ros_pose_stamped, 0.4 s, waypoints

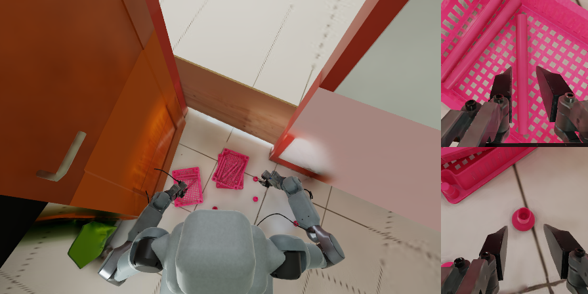R 398 -258 80, 29 41 -87, 82 -57 1, 37. L 322 235 62, 42 -29 -86, -67 -73 -8, 23. Camera 72 -5 1491, 36 2 -93, 5 -100 0
right_pose: {position: {x: 0.3976, y: -0.2576, z: 0.0795}, orientation: {x: -0.855, y: -0.449, z: -0.230, w: 0.118}}
right_gripper: {position: 0.0374}
left_pose: {position: {x: 0.3222, y: 0.2352, z: 0.0621}, orientation: {x: 0.895, y: -0.360, z: 0.257, w: 0.057}}
left_gripper: {position: 0.0234}

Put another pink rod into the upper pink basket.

right_pose: {position: {x: 0.3977, y: -0.2576, z: 0.0796}, orientation: {x: -0.855, y: -0.449, z: -0.231, w: 0.118}}
left_pose: {position: {x: 0.3381, y: 0.2252, z: 0.0180}, orientation: {x: 0.897, y: -0.357, z: 0.256, w: 0.052}}
left_gripper: {position: 0.0294}
